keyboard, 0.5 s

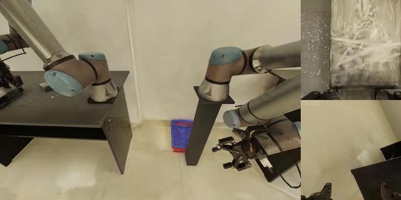R 293 556 285, -77 64 4, -55 -69 47, 87. L -856 369 640, 0 100 0, -100 0 -8, 54. Camera 1115, -2 59 81, 100 3 0

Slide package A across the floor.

L> d3 s24
